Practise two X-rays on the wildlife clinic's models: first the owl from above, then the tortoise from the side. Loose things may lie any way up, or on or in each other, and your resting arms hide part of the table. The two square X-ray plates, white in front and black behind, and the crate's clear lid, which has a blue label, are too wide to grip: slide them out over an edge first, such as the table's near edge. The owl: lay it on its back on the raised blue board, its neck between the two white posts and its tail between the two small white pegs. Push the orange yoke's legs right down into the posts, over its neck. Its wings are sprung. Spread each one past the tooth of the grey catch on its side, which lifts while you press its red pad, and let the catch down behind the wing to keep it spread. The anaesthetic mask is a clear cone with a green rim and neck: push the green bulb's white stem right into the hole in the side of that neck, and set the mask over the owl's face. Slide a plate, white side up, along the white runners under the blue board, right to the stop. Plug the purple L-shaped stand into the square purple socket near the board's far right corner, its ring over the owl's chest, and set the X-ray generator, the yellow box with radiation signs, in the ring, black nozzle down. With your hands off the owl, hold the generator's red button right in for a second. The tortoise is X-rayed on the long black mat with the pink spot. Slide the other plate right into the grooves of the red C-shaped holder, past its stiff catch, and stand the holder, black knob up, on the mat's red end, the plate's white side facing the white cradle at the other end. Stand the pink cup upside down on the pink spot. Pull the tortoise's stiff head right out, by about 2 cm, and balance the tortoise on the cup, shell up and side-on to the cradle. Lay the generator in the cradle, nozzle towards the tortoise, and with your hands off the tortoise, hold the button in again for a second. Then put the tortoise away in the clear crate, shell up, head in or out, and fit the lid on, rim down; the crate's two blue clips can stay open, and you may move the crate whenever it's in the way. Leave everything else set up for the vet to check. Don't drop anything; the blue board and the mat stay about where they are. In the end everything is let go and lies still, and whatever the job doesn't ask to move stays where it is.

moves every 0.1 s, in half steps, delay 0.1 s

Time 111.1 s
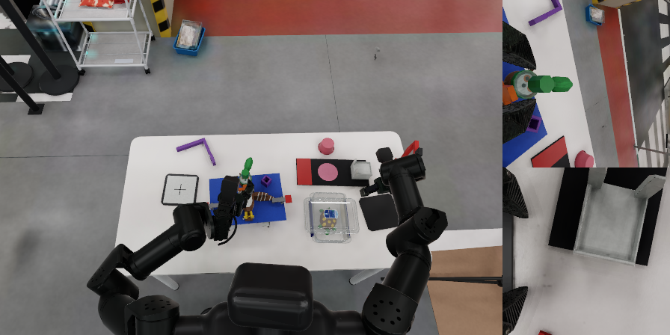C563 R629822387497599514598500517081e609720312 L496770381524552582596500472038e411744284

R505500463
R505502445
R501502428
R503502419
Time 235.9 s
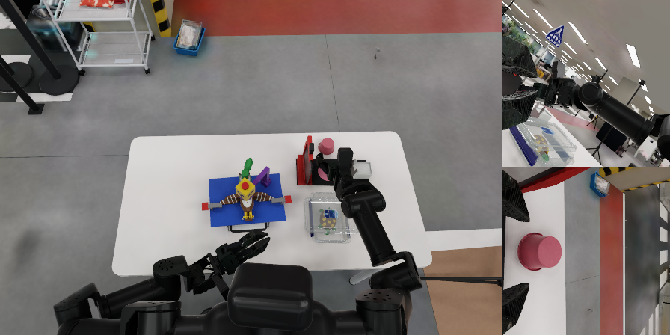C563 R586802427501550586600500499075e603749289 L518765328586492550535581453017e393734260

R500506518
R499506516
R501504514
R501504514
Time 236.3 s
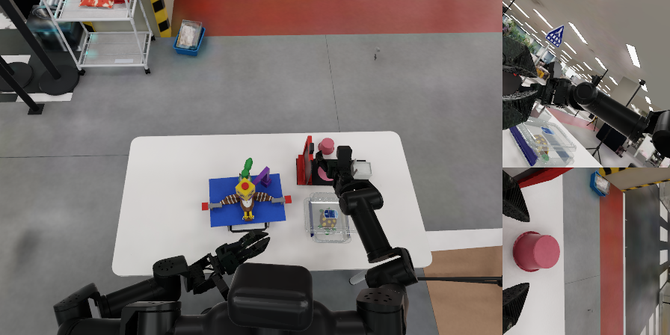C563 R586804430501550586600500499075e601748292 L518765328586492550535581453017e393734260

R501504514
R499500510
R500498504
R502496502
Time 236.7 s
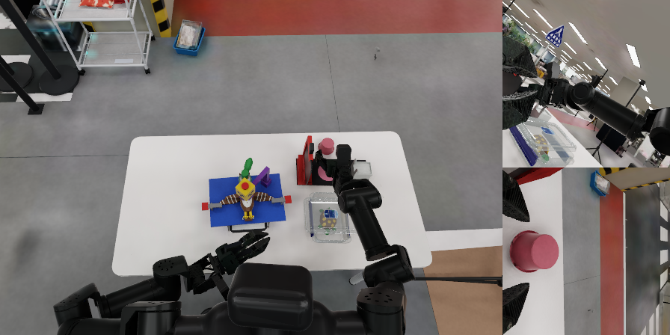C563 R586805432501550586600500499075e599748294 L518765328586492550535581453017e393734260

R502496502
R502496502
R502496502
R500498502
R502498502
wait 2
R502510518500498500500
R501518532500496502500
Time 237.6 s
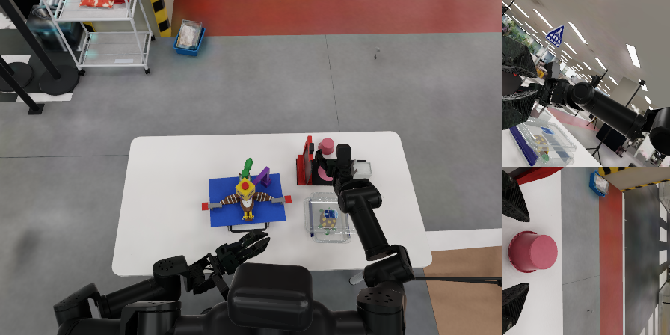C563 R587805433500550587600500500075e599747295 L518765328586492550535581453017e393734260

R497518534498496502500
R497516528498496500500
R498508518
R497508514
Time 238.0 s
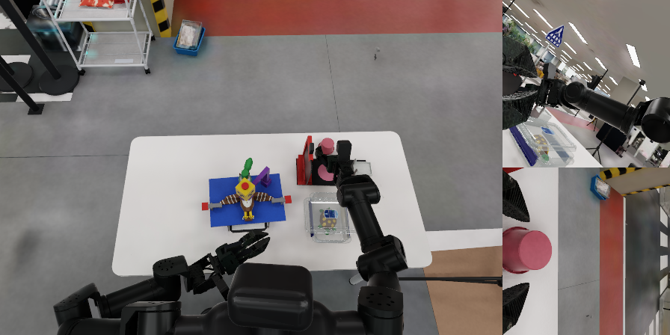C563 R587808438498550586600500502075e595745301 L518765328586492550535581453018e393734260

R497508514
R495508514500498502500
R495508512
R497510512
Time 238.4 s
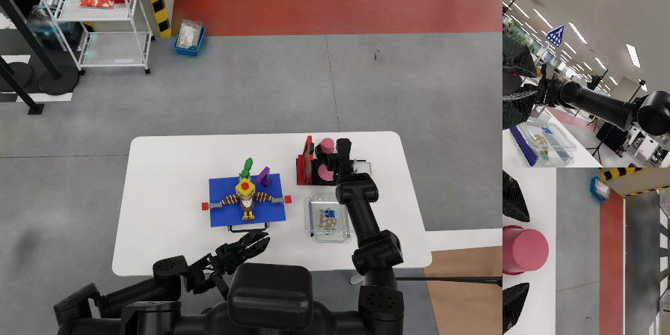C563 R587810441497550586600501503075e591742305 L518765328586492550535581453018e393734260

R495508514
R495504509
R496500504500498500460
R496502500500498500460
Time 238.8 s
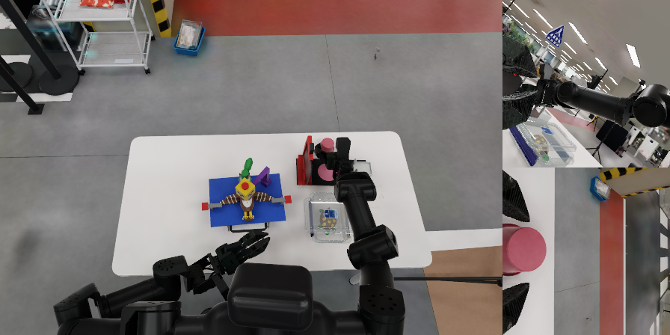C563 R587811443496550586600501504072e588740309 L518765328586492550535581453018e393734260

R498502500500500500460
R496502498500500500460
R498500500500500500460
R498502500500500500460
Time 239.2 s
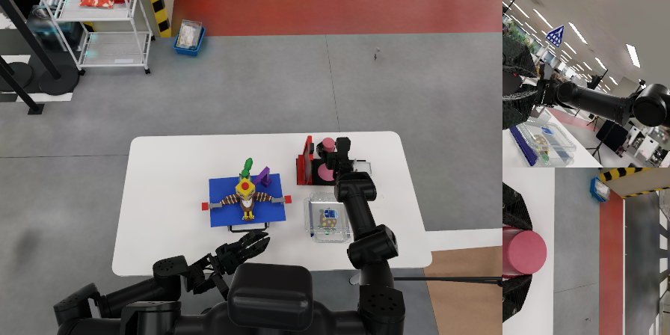C563 R587811443496550586600501504055e588740309 L518765328586492550535581453018e393734260

hold
hold
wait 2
R498472478
R498442458
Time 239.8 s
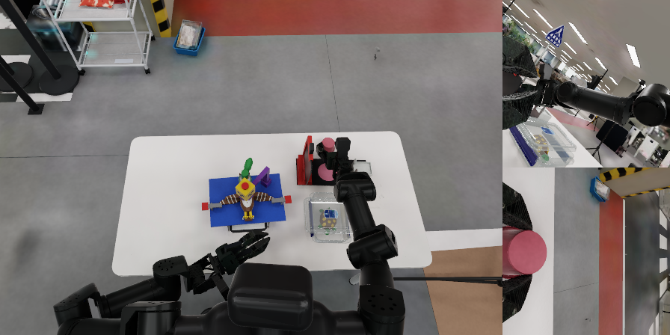C563 R586810443496551586600501504055e589741307 L518765328586492550535581453018e393734260

R507452439502502498490
R508482429502506498490
R499508424
R501504446500504500490
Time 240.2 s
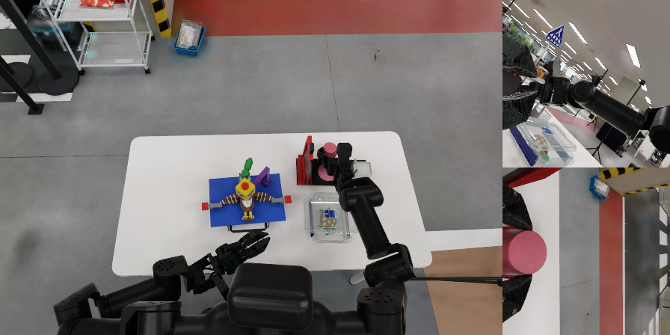C563 R585804431499550586600501501055e600747294 L518765328586492550535581453018e393734260

R504500457
R502498460500504500490
R505502461
R503500470502504500490
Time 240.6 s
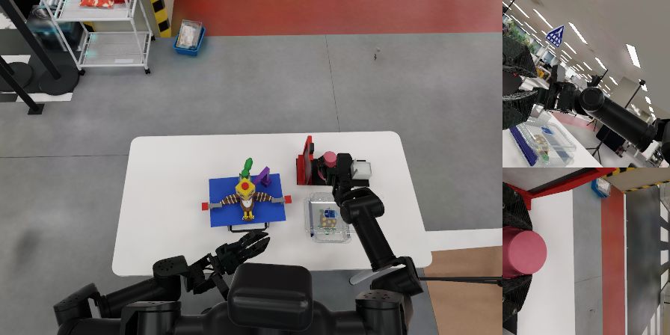C563 R585805422501551586600501499055e604751285 L518765328586492550535581453018e393734260

R506500475
R502500480
R507496485
R505496488
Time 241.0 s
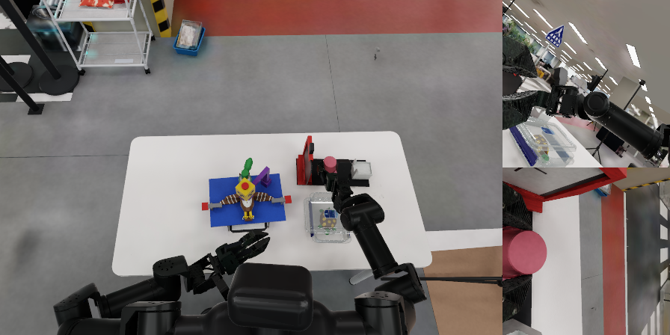C563 R585806417502550586600500498055e606752281 L518765328586492550535581453018e393734260

R505496486500504500490
R505496486
R503496490
R506498495
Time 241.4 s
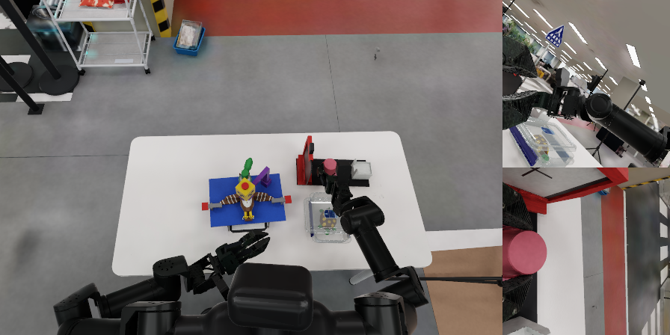C563 R584805414503550586600501497055e607752278 L518765328586492550535581453018e393734260

R506498499
R506496501
R506496501
R506496501
R504498502
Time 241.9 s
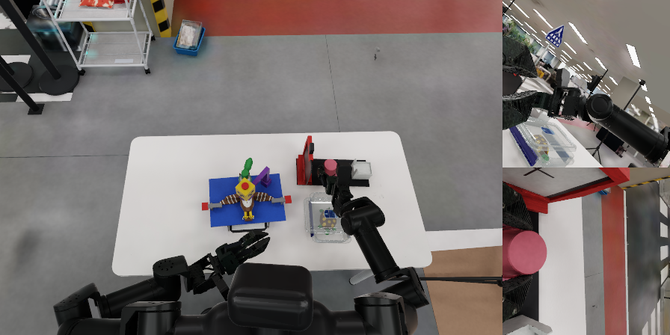C563 R585805414503550586600501496055e607752277 L518765328586492550535581453018e393734260

hold
hold
R502506500
R502512500
R498518498498498500490
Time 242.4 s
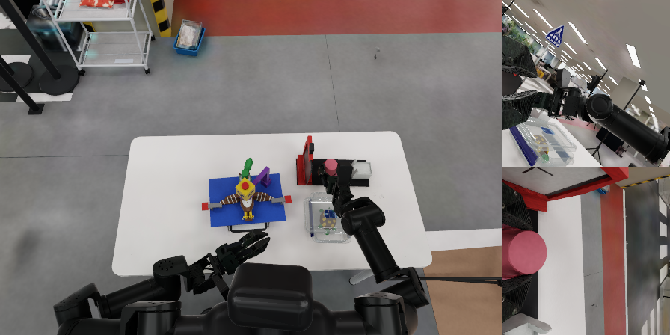C563 R586805414503550587600500496055e607752277 L518765328586492550535581453018e393734260

R494520497
R496514498
R496510500
R494508501
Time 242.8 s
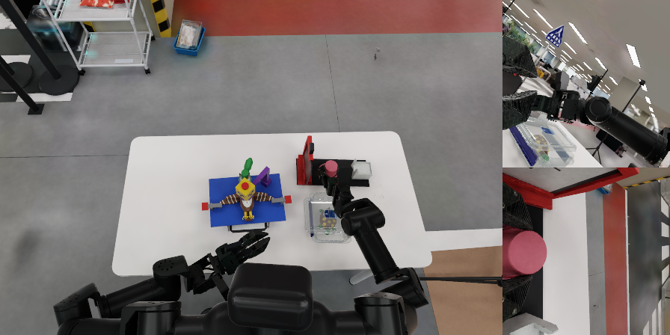C563 R586808413503551586600500496055e607752277 L518765328586492550535581453018e393734260

R494508501
R494508501
R494506501
R494502501
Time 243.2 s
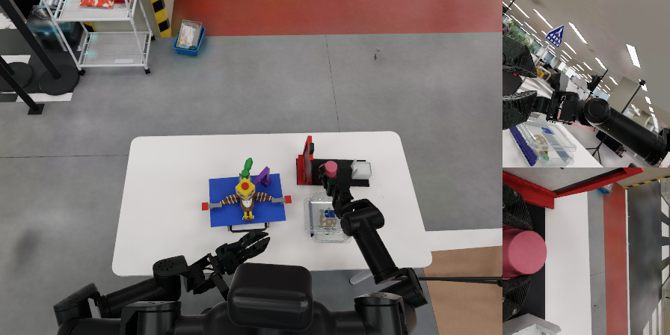C563 R586809414503551586600500496055e606753278 L518765328586492550535581453018e393734260

R494502501498498502514
R494502501498498502514
R498502500500500500512
R500502498500500500506
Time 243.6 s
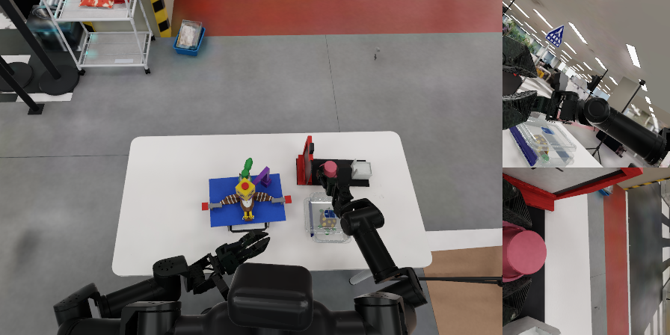C563 R585809414502551586600501497065e606753278 L518765328586492550535581453018e393734260

hold
hold
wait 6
R499476470
R498452438
